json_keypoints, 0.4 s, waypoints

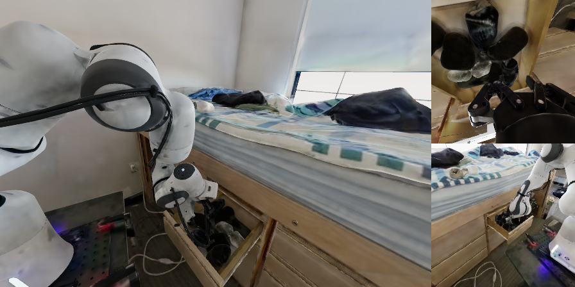R 550 49 -462, 43 23 -87, -8 97 22, 67. Camera 253 -428 120, 52 76 -39, 84 -54 6
{"arm": {"points": [499.2, 21.4, -357.0, 553.9, 7.2, -471.4, 546.8, 91.4, -452.4]}}

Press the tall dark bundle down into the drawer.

{"arm": {"points": [489.7, 0.9, -327.2, 528.7, -12.2, -444.2, 525.3, 49.7, -435.6]}}
